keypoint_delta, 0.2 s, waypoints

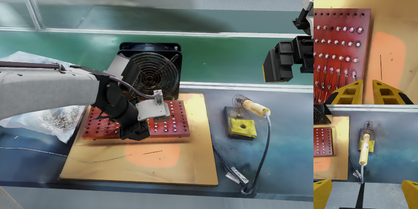R 276 259 336, 2 88 47, 100 0 -2, 93. L -31 481 380, 45 87 19, 17 13 -98, 12. Camera 573, 0 71 71, 100 0 0

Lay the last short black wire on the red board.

R500500500495500500504500499 L492534483516490498516494490
